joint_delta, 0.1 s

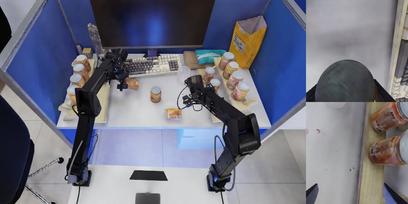R joints 16 93 66 -27 24 -14, 413 -253 128, 59 -25 -76, 25 -85 47, 87. L joints -16 140 138 -71 4 -104, 515 149 91, 23 -17 -96, 97 -1 23, 63. Camera -181 -23 925, 56 2 -83, 4 -100 1

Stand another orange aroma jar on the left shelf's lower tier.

R534550582348469356501 L478449475468337609459
